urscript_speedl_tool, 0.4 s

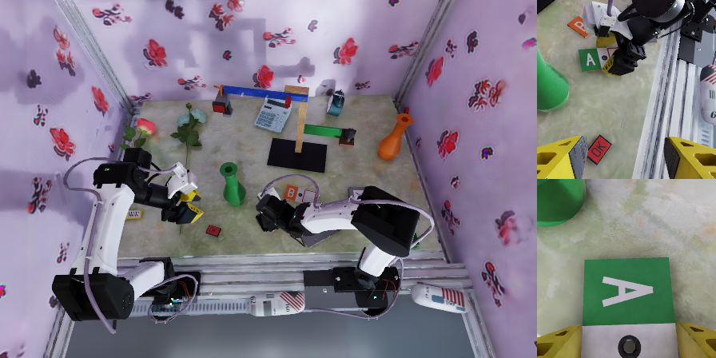R -13 919 409, -32 79 52, 84 -1 54, 58. L -208 717 344, 76 65 6, 27 -23 -94, 50. Camera 942, -2 86 51, 100 2 0

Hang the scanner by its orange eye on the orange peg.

speedl(in_tool([-0.012, -0.001, 0.019, 0.01, -0.02, -0.01]), a=5) # right
rq_move(128) # right
speedl(in_tool([0.000, 0.000, 0.000, 0.00, 0.00, 0.00]), a=5) # left
rq_move(119) # left
